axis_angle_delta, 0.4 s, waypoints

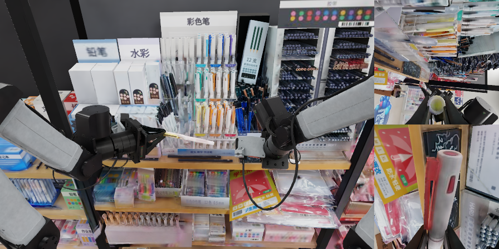R 340 -201 59, 61 -5 -79, 79 -5 61, 16. L 317 104 153, 63 -75 -20, 12 -16 98, 12. Camera -251 -6 570, 83 5 -56, 5 -100 -3

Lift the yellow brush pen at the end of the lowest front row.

right position: 4.0 0.7 -1.0; rotation: -0.32 -0.88 0.35 5.2; gripper: 1.0
left position: -0.4 0.6 0.8; rotation: -0.88 0.08 0.47 9.9; gripper: 0.5
